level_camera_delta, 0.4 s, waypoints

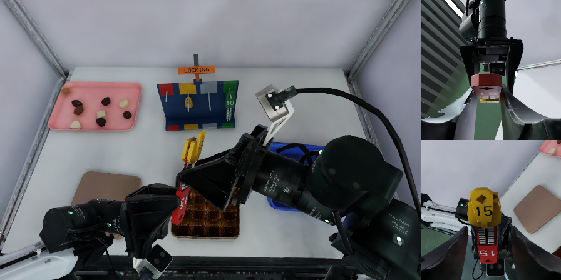R -21 335 145, -89 6 46, 37 70 62, 45. L -49 379 104, 92 -36 -16, 37 68 63, 26. Camera 737, 0 87 49, 100 0 0

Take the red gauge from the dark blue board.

R503480514500500500499 L501502500500501501474
